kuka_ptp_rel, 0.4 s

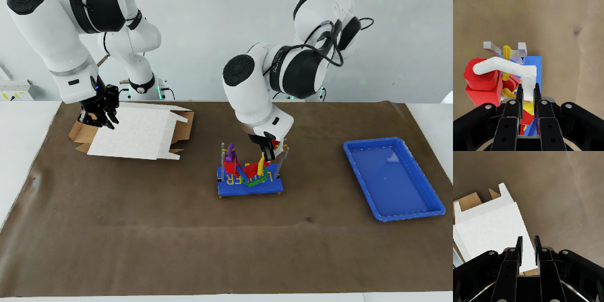R joints 14 -2 -11 -97 5 94 -60, 542 -340 310, -5 10 -99, 90 -43 -8, 18. L joints -26 34 -21 -59 27 78 -134, 588 111 217, -4 34 -94, 100 10 -1, 14. Camera 1041 -46 876, -58 3 -82, 2 100 2

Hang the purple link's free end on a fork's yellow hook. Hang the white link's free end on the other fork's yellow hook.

R: PTP_REL {A1 -5.04, A2 3.45, A3 -4.56, A4 1.45, A5 7.56, A6 -4.70, A7 -9.02}
R: GRIP(18.0)
L: PTP_REL {A1 0.15, A2 -0.35, A3 0.25, A4 -1.69, A5 -0.29, A6 1.33, A7 -0.31}
L: GRIP(0.0)
